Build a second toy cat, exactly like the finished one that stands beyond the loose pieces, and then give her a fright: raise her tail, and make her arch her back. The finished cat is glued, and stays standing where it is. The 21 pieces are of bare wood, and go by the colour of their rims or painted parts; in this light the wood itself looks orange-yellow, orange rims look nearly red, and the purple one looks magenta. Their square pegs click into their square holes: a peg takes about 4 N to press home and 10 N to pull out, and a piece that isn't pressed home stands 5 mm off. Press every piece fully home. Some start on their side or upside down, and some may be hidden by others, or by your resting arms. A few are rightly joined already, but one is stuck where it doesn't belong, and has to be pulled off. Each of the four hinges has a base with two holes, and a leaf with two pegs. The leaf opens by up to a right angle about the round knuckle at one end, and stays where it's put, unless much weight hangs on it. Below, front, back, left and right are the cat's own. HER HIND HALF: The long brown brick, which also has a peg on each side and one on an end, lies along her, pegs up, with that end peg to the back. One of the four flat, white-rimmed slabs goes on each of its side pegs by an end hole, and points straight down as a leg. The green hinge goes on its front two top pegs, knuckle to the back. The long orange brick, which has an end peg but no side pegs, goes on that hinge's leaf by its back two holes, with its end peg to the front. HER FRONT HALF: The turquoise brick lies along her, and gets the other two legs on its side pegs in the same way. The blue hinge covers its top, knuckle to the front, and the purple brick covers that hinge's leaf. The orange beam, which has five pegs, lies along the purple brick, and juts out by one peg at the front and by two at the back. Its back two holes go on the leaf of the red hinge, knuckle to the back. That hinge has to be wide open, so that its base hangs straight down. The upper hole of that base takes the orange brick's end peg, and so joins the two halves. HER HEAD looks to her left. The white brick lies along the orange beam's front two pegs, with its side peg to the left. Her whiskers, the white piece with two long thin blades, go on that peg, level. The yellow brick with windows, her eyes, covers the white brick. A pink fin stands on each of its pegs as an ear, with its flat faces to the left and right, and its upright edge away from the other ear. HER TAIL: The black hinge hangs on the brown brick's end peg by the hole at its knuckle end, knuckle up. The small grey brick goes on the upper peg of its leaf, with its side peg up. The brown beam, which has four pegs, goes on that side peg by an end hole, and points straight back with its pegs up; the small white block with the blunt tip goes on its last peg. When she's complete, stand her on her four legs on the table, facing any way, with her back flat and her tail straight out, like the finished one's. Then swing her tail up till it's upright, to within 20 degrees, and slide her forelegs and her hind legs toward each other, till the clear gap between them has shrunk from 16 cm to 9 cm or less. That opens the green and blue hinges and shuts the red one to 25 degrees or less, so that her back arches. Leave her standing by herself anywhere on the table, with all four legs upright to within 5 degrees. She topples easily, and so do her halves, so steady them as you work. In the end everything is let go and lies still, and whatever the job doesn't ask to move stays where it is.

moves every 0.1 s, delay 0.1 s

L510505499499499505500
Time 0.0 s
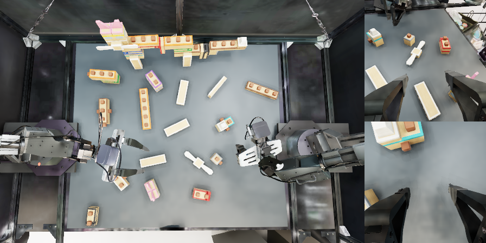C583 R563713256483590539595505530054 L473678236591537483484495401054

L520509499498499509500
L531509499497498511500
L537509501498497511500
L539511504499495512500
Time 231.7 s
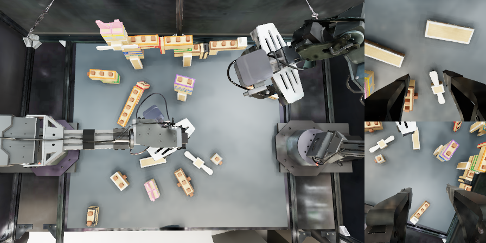C583 R534630287460592494463490592048 L498691255493600497578507562048

L485481535495493495500
L489486530496494496500
L487487528497494495500
L483486527496494495500
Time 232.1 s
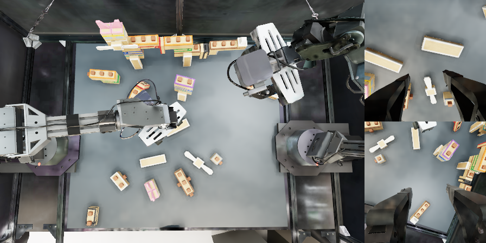C583 R534630287460592494463490592048 L493687265497600492575508566048

L480484532496493494500
L485489527497493496500
L484489526497493495500
L480489525497493494500
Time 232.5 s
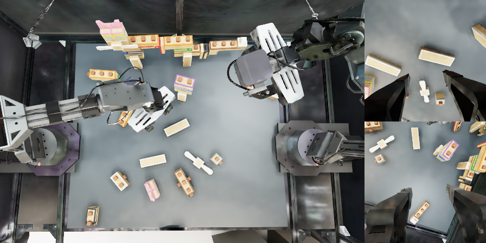C583 R534630287460592494463490592048 L486683274502599488570507571048

L475486530496492493500
L482490525497493495500
L480491522498493495500
L477491521498492494500
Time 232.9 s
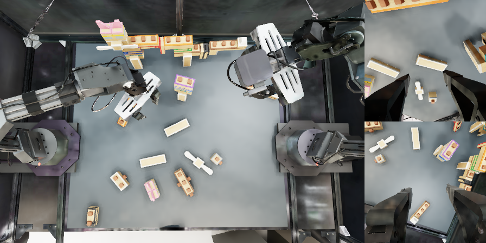C583 R534630287460592494463490592048 L478680283509598485565505575048

L472488526498491492500
L479492522498492494500
L478493519498492494500
L474494518498492493500
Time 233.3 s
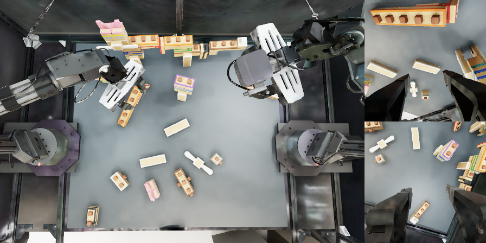C583 R534630287460592494463490592048 L469677290517597484559502581048

L468492523499490492500
L476494519500491494500
L476497516500491494500
L471498514500491493500
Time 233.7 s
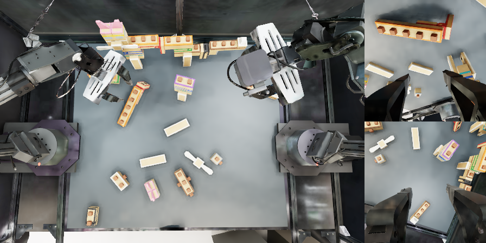C583 R534630287460592494463490592048 L459674296526595486551498586048

L465498519500488492500
L462502520499487493500
L462506517498487494500
L464508515498487494500
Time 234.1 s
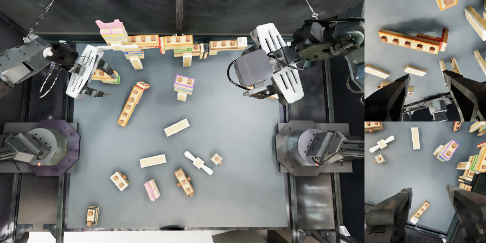C583 R534630287460592494463490592048 L446674301536593490541494591048

L465512514497487495500
L466517514495487495500
L468518513494488496500
L471521516494487495500
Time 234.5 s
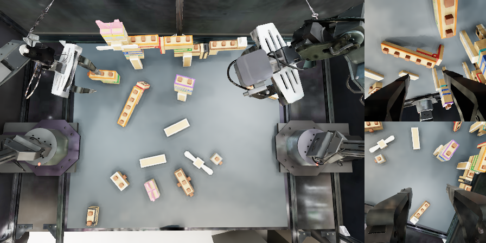C583 R534630287460592494463490592048 L433678305542590493527495596048

L473524517494487494500
L482518514495490496500
L492519517496492497500
L501521521496494497500
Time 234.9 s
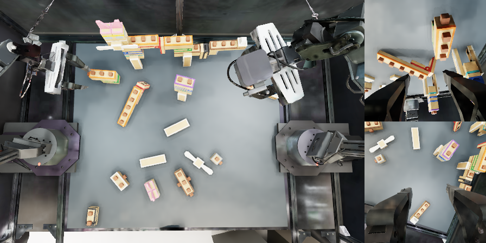C583 R534630287460592494463490592048 L424684310548588494515498599048

L501518518497495498500
L504515517498496498500
L507513517499497499500
L508512517
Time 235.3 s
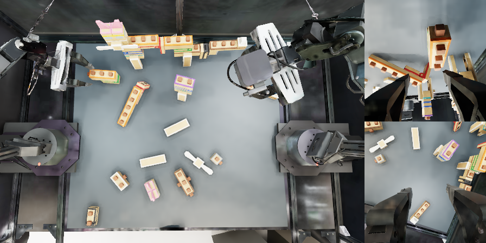C583 R534630287460592494463490592048 L424690314549587493512501599048

L508509516
L508508513
L508507510
L507507508
